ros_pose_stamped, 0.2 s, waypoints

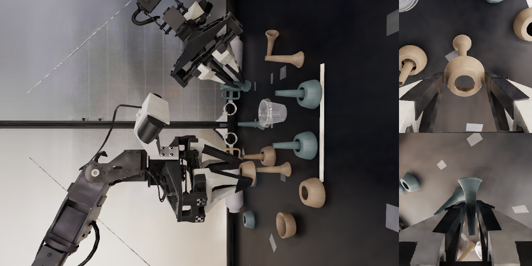R 202 -87 54, 22 63 -75, -56 -55 -62, 9. L 95 74 77, 0 1 -100, -87 50 1, 36. Camera -311 7 198, 99 2 -14, -14 0 -99
right_pose: {position: {x: 0.2021, y: -0.0873, z: 0.0540}, orientation: {x: -0.880, y: 0.317, z: 0.003, w: 0.354}}
right_gripper: {position: 0.0089}
left_pose: {position: {x: 0.0953, y: 0.0744, z: 0.0767}, orientation: {x: -0.501, y: 0.865, z: 0.005, w: 0.001}}
left_gripper: {position: 0.0360}

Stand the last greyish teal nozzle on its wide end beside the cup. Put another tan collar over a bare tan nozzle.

right_pose: {position: {x: 0.2036, y: -0.0818, z: 0.0648}, orientation: {x: -0.854, y: 0.367, z: 0.071, w: 0.362}}
right_gripper: {position: 0.0000}
left_pose: {position: {x: 0.0948, y: 0.0703, z: 0.0809}, orientation: {x: -0.499, y: 0.867, z: -0.001, w: 0.000}}
left_gripper: {position: 0.0254}
